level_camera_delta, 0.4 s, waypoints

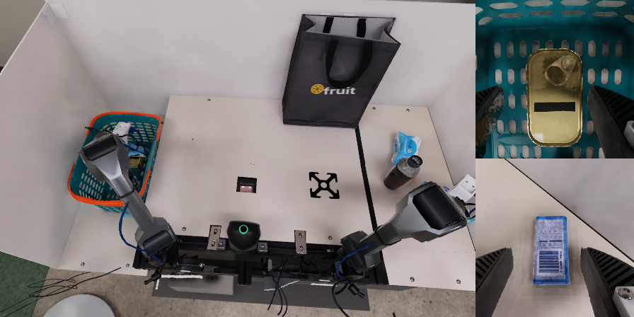R 695 904 370, 53 72 46, 66 0 -75, 65. L -433 1028 610, 0 94 34, 100 4 -9, 80. Camera 1093, 0 87 50, 100 0 0

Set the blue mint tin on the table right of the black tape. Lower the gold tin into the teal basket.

R466441474514509495501 L506406476495499496501
